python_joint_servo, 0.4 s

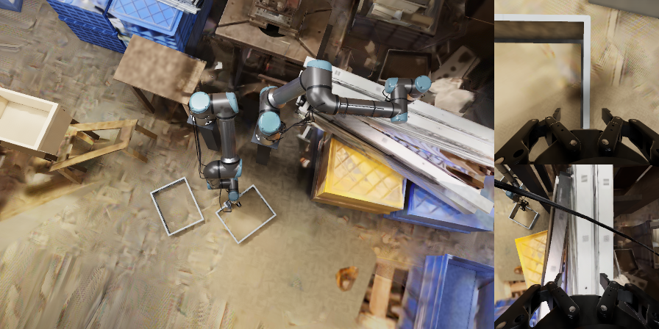R joints 14 -61 70 -99 -90 22, 301 -837 1025, 0 -1 -100, 99 -12 0, 82. L joints 291 40 45 -175 -90 -122, -380 -92 48, 0 0 -100, 59 81 0, 88. Camera -596 -256 3012, 17 5 -98, 29 -96 0
right.servo_j([0.250, -1.065, 1.222, -1.729, -1.575, 0.377])
right.gripper.move(0.082)
left.servo_j([5.078, 0.701, 0.779, -3.048, -1.569, -2.138])
left.gripper.move(0.088)

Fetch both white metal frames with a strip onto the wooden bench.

left.servo_j([5.080, 0.701, 0.781, -3.055, -1.571, -2.136])
left.gripper.move(0.020)
